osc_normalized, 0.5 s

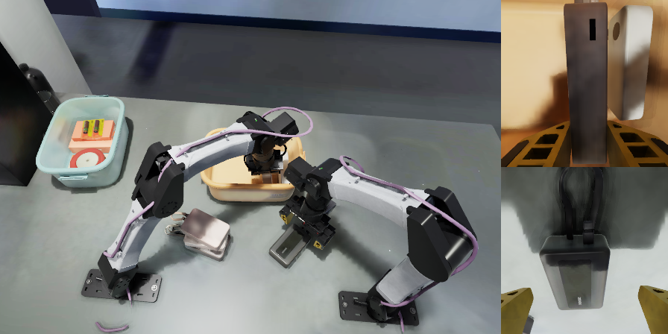R 170 -135 70, -16 9 -98, -61 -79 3, 91. L 340 -23 107, 25 -13 -96, 9 -98 15, 27. Camera -177 5 863, 57 2 -82, 8 -100 3

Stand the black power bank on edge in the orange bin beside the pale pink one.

[-0.042, 0.019, -0.272, -0.009, 0.004, 0.005, -0.93, 0.006, -0.096, -0.169, -0.013, -0.002, 0.006, 1.00]
